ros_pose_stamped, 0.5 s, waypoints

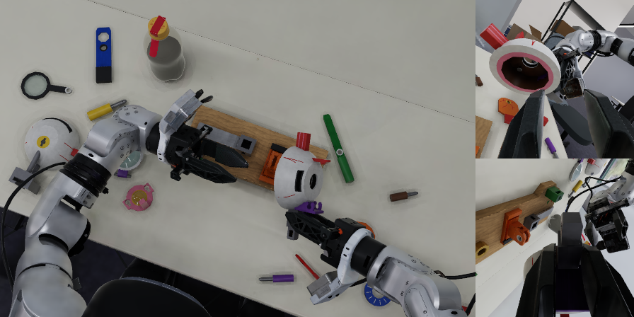R 237 -91 119, 27 86 -44, -35 51 78, 16. L 267 11 147, -14 -96 24, -80 25 54, 30. Camera 84 -55 941, 24 8 -97, 31 -95 0
right_pose: {position: {x: 0.2373, y: -0.0914, z: 0.1193}, orientation: {x: -0.089, y: 0.844, z: 0.486, w: 0.209}}
right_gripper: {position: 0.0159}
left_pose: {position: {x: 0.2668, y: 0.0110, z: 0.1467}, orientation: {x: 0.523, y: -0.328, z: 0.318, w: 0.719}}
left_gripper: {position: 0.0304}

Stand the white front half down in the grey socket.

right_pose: {position: {x: 0.2374, y: -0.0725, z: 0.1302}, orientation: {x: -0.104, y: 0.819, z: 0.519, w: 0.219}}
right_gripper: {position: 0.0000}
left_pose: {position: {x: 0.2626, y: -0.0066, z: 0.1543}, orientation: {x: 0.512, y: -0.333, z: 0.312, w: 0.728}}
left_gripper: {position: 0.0306}
